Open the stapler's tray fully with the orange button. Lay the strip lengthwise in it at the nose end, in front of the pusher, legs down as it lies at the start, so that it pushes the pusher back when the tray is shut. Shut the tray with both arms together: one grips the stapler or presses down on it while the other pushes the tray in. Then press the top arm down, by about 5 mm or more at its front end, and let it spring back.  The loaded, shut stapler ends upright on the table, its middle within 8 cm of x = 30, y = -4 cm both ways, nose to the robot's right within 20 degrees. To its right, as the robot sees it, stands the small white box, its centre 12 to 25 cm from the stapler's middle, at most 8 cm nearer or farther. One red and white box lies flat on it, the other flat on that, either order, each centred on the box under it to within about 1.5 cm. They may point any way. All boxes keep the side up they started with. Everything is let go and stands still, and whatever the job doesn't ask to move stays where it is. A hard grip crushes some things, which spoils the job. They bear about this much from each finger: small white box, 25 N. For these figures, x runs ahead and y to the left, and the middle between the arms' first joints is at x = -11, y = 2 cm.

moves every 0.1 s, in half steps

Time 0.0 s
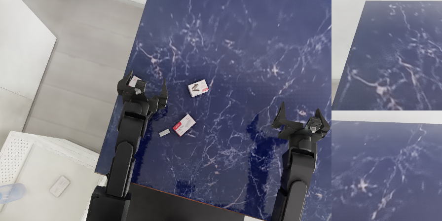C582 R599744287519533593598499480099e585745166 L488747311523536591597500476099e448745196

R496502485494492499488 L512500498494508505500
R493502470490484500488 L522500498488518510500
R496498451486476496475 L530492496487526516500
R495496444485474494482 L533480502487530519500
R497494443485474494473 L540478501486532517494
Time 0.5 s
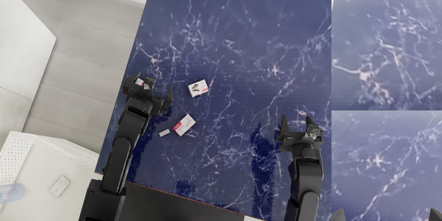C582 R595747279502545590600499499064e595741160 L494750308533552579591505458098e444744202

R495494444486472496484 L538482502487532519494
R497494443486472496473 L537486501486532517494
R500496443483474496483 L537488501486532517500
R495496444483474496473 L534490500485530520495
R494496445485472494483 L534496500483530520500
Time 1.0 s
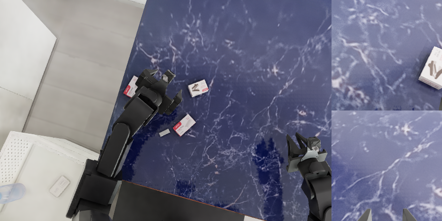C582 R592748265480558579597500525019e609733151 L504747306544568558575508434088e439740218

R497496453488476495483 L531498500483532520496
R501496460489482496493 L527500504483530520500
R498494473493488498490 L524502504483530520495
R497494481496490498500 L524506504483530520500
R497494490 L519508505481528521500
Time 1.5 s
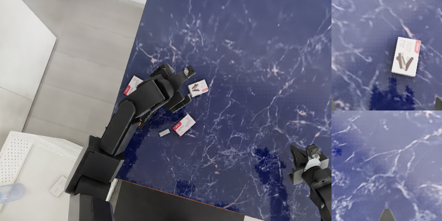C582 R592748258471565571593501537000e617727148 L512747304546583532552504415081e439735235

R502496496 L517508504481528521500e480446589
R500496497 L525512505484524518500e482444585
R500496497 L519520507491520520500
R500496497 L518518500492512509500
R500496497 L519524497495506504500e495476528
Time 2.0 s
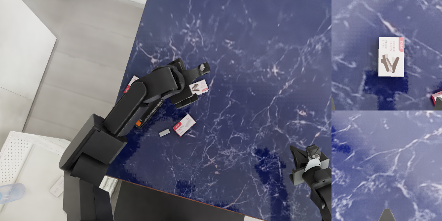C582 R592748258471565570593501537000e617727147 L518749304541590517537500407081e439727248

R500496497 L517526502e489474527
R500496500 L499528506501502507500
L493524511499498506500
L498520507
L501516504e490478519
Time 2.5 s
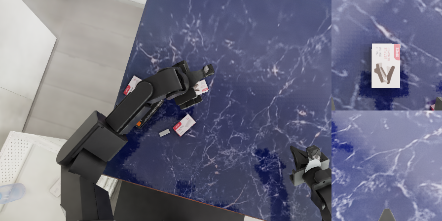C582 R592748257471565570593501537000e617726147 L522754304542590515537498407081e438724252

L503514503e488476523
L492514506502504506500
L489516512
L494514508
L492508506
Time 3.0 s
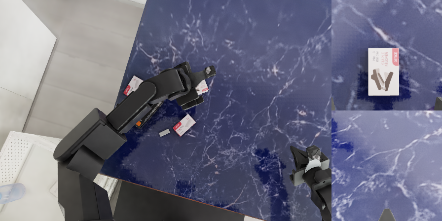C582 R592748257471565570593501537000e617726147 L523757304542590514536498407081e437722254

L494502505e493488511
L494502505e493488511
L491500508
L491498508
L494498505
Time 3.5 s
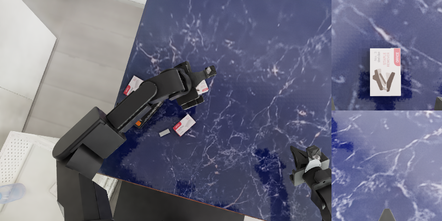C582 R592748257471565570593501537000e617726147 L523757304541590515536499407081e437721255

L495500504
hold
hold
hold
hold
L507522502
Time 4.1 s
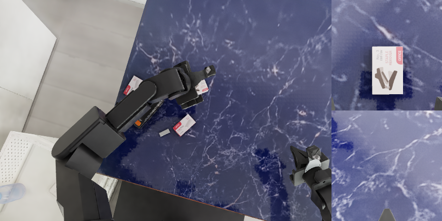C582 R592748257471565570593501537000e617726147 L522758305541590516536500407081e437721255

L514542504
L519564505
L531572500
L532566494
L523554494
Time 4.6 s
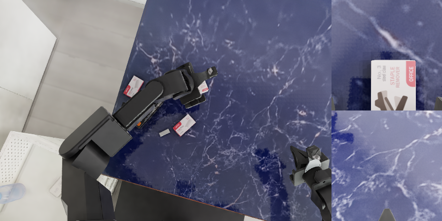C582 R592748257471565570593501537000e617726147 L526771307540590516537500407081e441722256

L516538497
L516528494
L515514493498500501495
L515504493499500498495
L515500493500502497492
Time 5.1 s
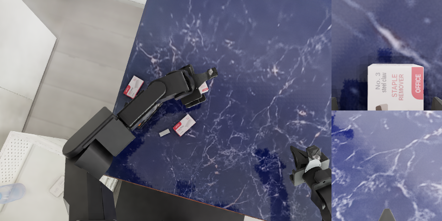C582 R592748257471565570593501537000e617726147 L526775307540591515537500407075e443723256

L513502494499502498492
L511502494500500500492
L513500494500500500492
L513498494500502497492
L509500495500502497492
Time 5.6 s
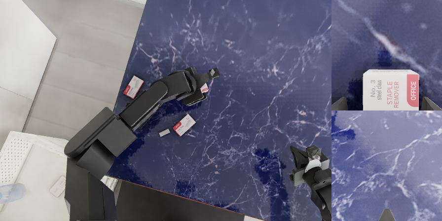C582 R592748257471565570593501537000e617726147 L527775307540590515537499407060e444724256

L500500497500500500492
L500500500500500500492
L500500500500500500492
L500500500500500500492
L502500499500500500492
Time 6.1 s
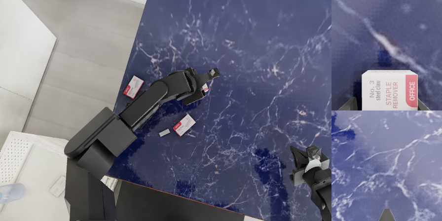C582 R592748257471565570593501537000e617726147 L528775307540590515537499407044e444724256

L500500500500500500492
L500500500500500500492
L500500500500500500493
L500500500500500500495
hold
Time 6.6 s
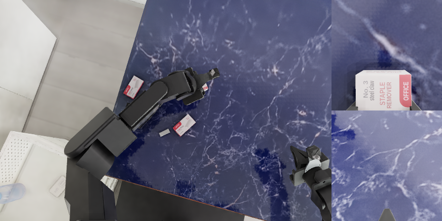C582 R592748257471565570593501537000e617726147 L528775307540590515537499407033e444724256

hold
hold
hold
L500500500500500500495
L500500500500500500506
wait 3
L502468499
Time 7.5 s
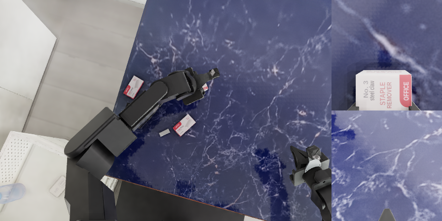C582 R592748257471565570593501537000e617726147 L527775307539591515537500407032e444724256

L502436499
L533432496502504496500
L556444498505506496500
L573456494502506496500
L585472484502510496500
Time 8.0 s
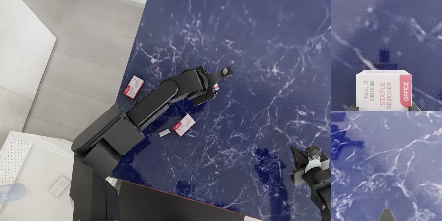C582 R592748257471565570593501537000e617726147 L537764304540591513534499406032e450723258

L582488484502510499500
L575498487500510500500
L545502494
L543504498501504502500
L551508496501506502500
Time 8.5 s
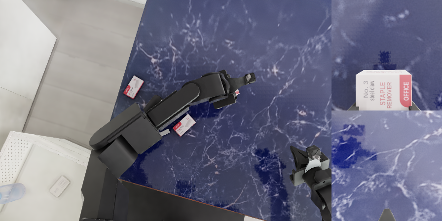C582 R592748257471565570593501537000e617726147 L552764301542590511528499404032e461724261

L575506487500508500500
L555500491
L549504493498506501500
L550512498500506503500
L567510493501508502500
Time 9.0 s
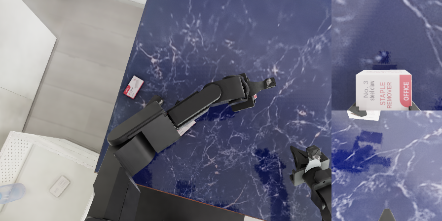C582 R592748257471565570593501537000e617726147 L567765298543590509522499403032e474722263

L554502489500506500500
L537510495500504503500
L528520503
L533520502501502504500
L536510493e534478513
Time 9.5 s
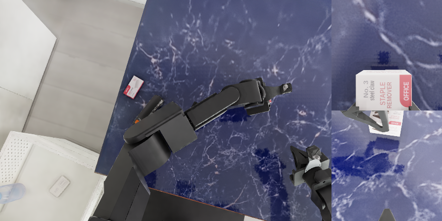C582 R592748257471565570593501537000e617726147 L578768295543590507519499402032e484720264

L518504500e517480514
L501512507
L498518507
L500520503
L503518500
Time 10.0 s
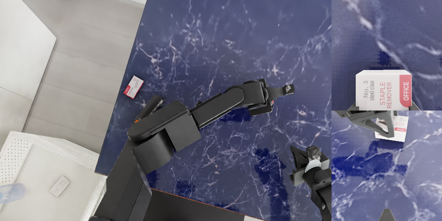C582 R592748257471565570593501537000e617726147 L580770295543590507519499402032e486718265

L503514500
L498516501
L498518501
L498514501e502488509
L499508498e500490510
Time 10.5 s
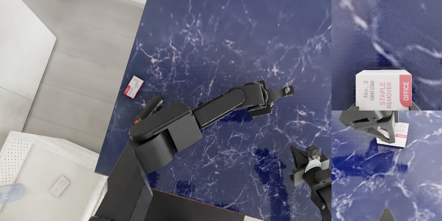C582 R592748257471565570593501537000e617726147 L581774294542590507518499402032e488718265

L497502505
L495498512
L493498511
L493498511
L494498508
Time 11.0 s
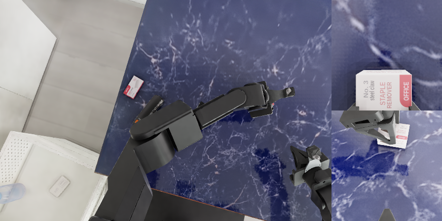C582 R592748257471565570593501537000e617726147 L581773295542590507518500402032e488717266

L495500507
L495502504
L494504502
L494502502
L497502503
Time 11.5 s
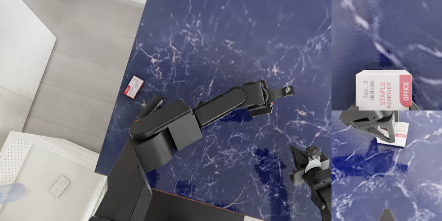C582 R592748257471565570593501537000e617726147 L580774295542590508518500402032e488717266

hold
hold
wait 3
L502504499
L502512499
L500510497500502500540
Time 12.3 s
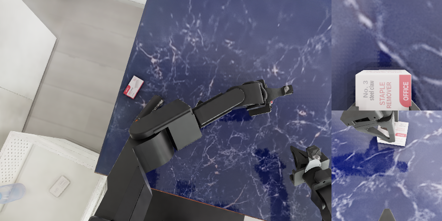C582 R592748257471565570593501537000e617726147 L580775296542590508519499402038e487717266

L499508496498502501540
L502502496500502500533
L503502497500502500513
L503500497
hold
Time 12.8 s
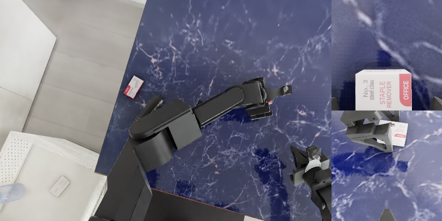C582 R592748257471565570593501538000e617726147 L580775296542590507518499402076e487716266

L502500496
L502500496
L503468497
L503436497
L481408490503498495500
L448400491503494495500
L426432483503488495500
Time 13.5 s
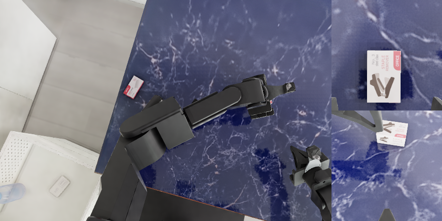C582 R592748257471565570593501538000e617726147 L574759295540591509522500402076e480717267

L429466471502484496500
L435482456499484496500
L459484472502490496500e450514487
L453482481502490496500e445504493
L440484477502490499500
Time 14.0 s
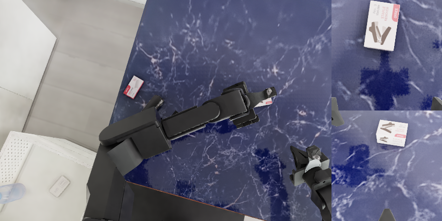C582 R592748257471565570593501538000e617726147 L561755289540591514534500406076e466722262

L427480472503486497500
L448494475500490500500
L450494471499492498500e449500488
L441484476500488497500e438494491
L420484470503488500500
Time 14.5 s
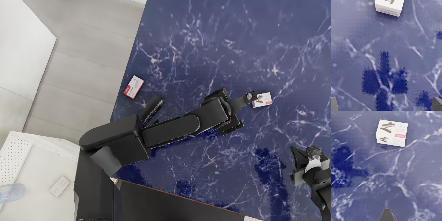C582 R592748257471565570593501538000e617726147 L546752284538591518544499410076e453723259

L448490481503492500500
L454492470500494497500
L441488473502488499500e443488490
L420486473500484500500e424480487
L442494478503494503500
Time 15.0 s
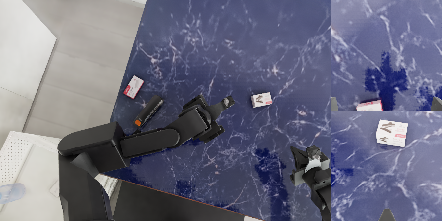C582 R592748257471565570593501538000e617726147 L532750280536590523554500416076e439721256

L454488473502492499500
L446488467499488498500
L424488464499486498500e429476481
L443490482500490500500e446468501
L446498475500494503500
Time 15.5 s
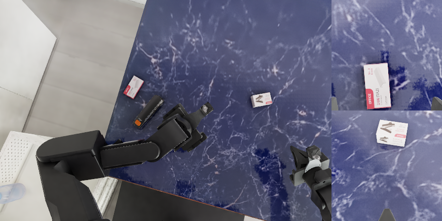C582 R592748257471565570593501538000e617726147 L519748274533591525562499422076e427718252

L454494479502488499500
L441498476503488500500
L448506475498490501500e453478484
L474510490e474478500
L491518495
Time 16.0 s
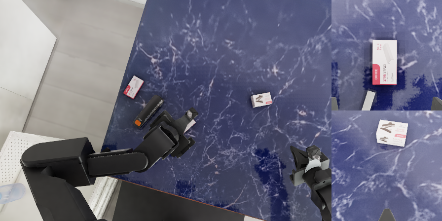C582 R592748257471565570593501538000e617726147 L511749270532590528568499427076e420715249

L495520504
L494524502
L491524502
L492516499e496490508
L493518498e496490508
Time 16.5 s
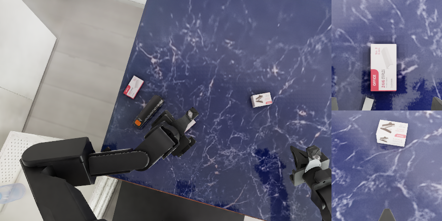C582 R592748257471565570593501538000e617726147 L512753270533590528567498426076e420715249

L492520499
L495514509
L494510508
L495506504
L496504501
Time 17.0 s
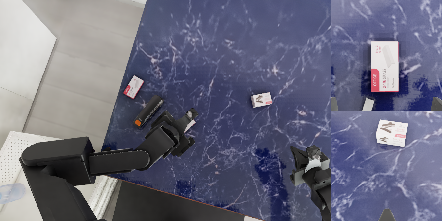C582 R592748257471565570593501538000e617726147 L511755271532590528568499426076e421715249

L497502503
L496502501
L497502500
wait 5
L503518503
L506536508
L512556508
L518568503
L523570496
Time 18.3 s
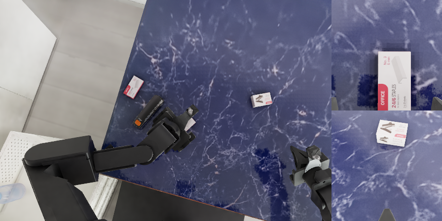C582 R592748257471565570593501538000e617726147 L513764275532590531568501427076e422717249

L522564498
L517552499
L517544496
L515532493
L515524490
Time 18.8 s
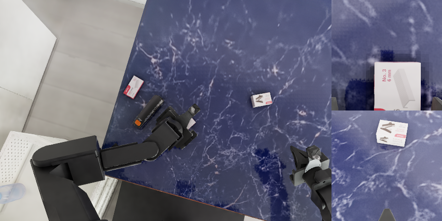C582 R592748257471565570593501538000e617726147 L514774278531590530568501427076e425720248

L515512490499502498494
L513508487499502498494
L513504487497502497489
L513504487497502497489
L512502490499502498489
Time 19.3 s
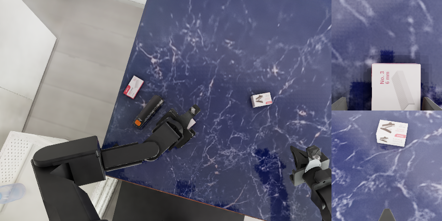C582 R592748257471565570593501538000e617726147 L515775277531590530568501427059e426720248

L512502490497502500489
L511502491499500498489
L506500495499500498489
L502502496499500498489
L501498502500500500489
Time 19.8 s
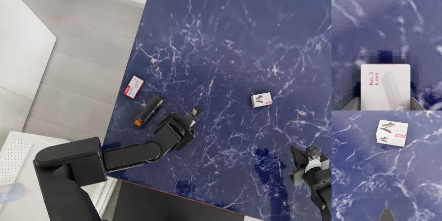C582 R592748257471565570593501538000e617726147 L516775276532590529568500427038e427721248

L498500501500500500489
L500498503500500500489
L500498500500500500494
L501498502500500500494
L501466502500500500494
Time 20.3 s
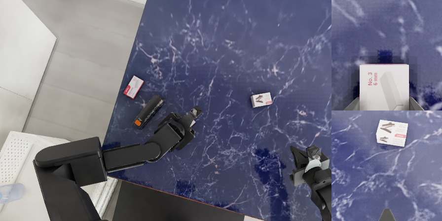C582 R592748257471565570593501538000e617726147 L516775276531591529568500427037e427721248

L503432503500500500505
L530428511503506497500
L556434529506512495500e535496533
L567448533505512496500e549500537
L577464530505514496500
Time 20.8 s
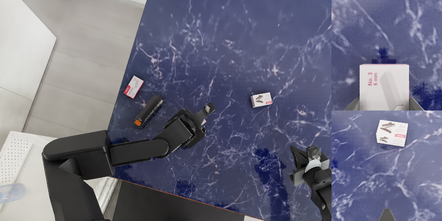C582 R592748257471565570593501538000e617726147 L525763277534591525562498422037e433720253

L571478535504518499500
L571488535503520500500
L549494524503514500500
L549496524503512500500
L556498526501514502500
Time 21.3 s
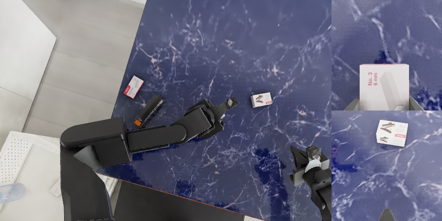C582 R592748257471565570593501538000e617726147 L539762282537591520550499413037e444718261

L574492532501516502500
L556488526502510499500
L550494529503510500500
L554500528501514502500
L573494535503516500500
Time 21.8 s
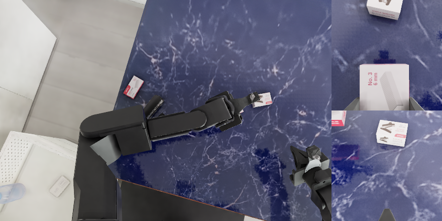C582 R592748257471565570593501538000e617726147 L555761287540591515537499407037e458715268

L554488528502510499500
L549496527501510502500
L554502528501514502500
L572496537503516500500
L554488528503512500500
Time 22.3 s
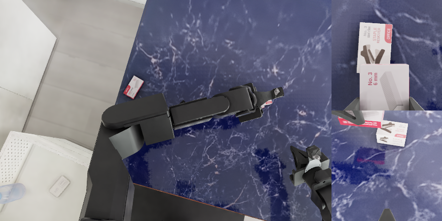C582 R592748257471565570593501538000e617726147 L570759291543590510524499403037e472710273

L539502528503508503500
L532512523500508503500
L538510523500506503500
L538500521503506500500
L520498517
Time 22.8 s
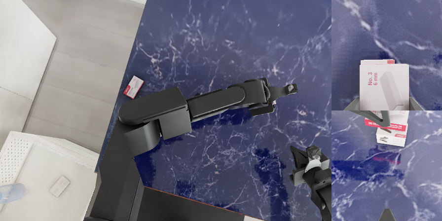C582 R592748257471565570593501538000e617726147 L579761294543590507517499402037e482706275

L506508513
L502514509
L505514506
L507514502
L506512501
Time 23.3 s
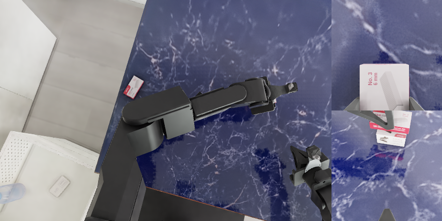C582 R592748257471565570593501538000e617726147 L580764296543590507518499402037e484706275

L503514503
L503514503
L501512502
L501504502
hold
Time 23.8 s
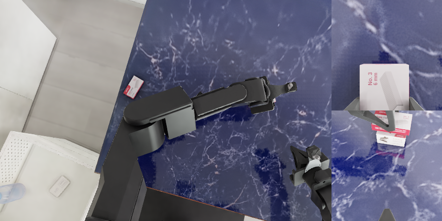C582 R592748257471565570593501538000e617726147 L580766296542590507518499402037e485706275

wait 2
L504506502
L506510501
L503510500500500500540
L500504500500500500540
L497504500500500500531
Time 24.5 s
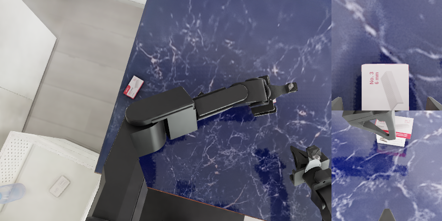C582 R592748257471565570593501538000e617726147 L581767297543590507518500402071e486706275

L497502500500500500511
hold
L497504500
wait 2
L497472500
L497438500
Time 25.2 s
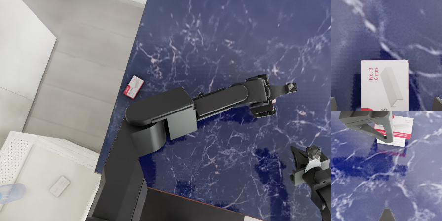C582 R592748257471565570593501538000e617726147 L580766296541591507518500402077e484706275

L467418504500496497500
L434420508502490496500
L412442516503484495500
L420464507502482496500
L431476492499482496500
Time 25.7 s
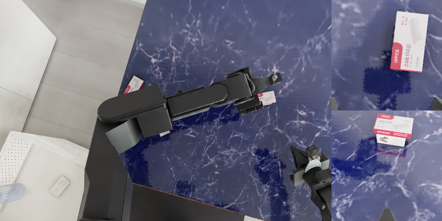C582 R592748257471565570593501538000e617726147 L564754298540591513531500405077e468706276

L462486485499492496500
L452486496500492497500
L439484504502486499500
L419486505502484499500
L444494502502490499500
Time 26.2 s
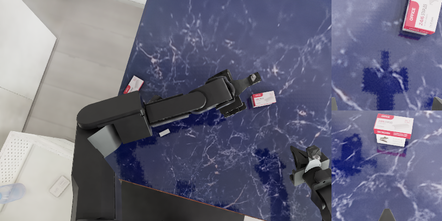C582 R592748257471565570593501538000e617726147 L551753297539591516540500408077e456709273

L452488501500490497500
L446482498500488497500
L420486501502484499500
L441494504500490500500
L450490500502492499496
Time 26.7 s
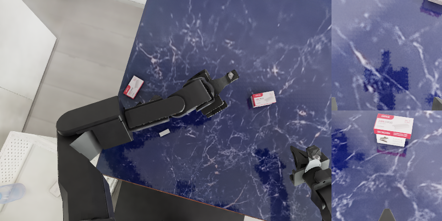C582 R592748257471565570593501538000e617726147 L536752298536591521550500413077e442709269

L446482501502488496500
L419486500502484499500
L440494503500488500500
L450488500500490500500
L446484501500486497500
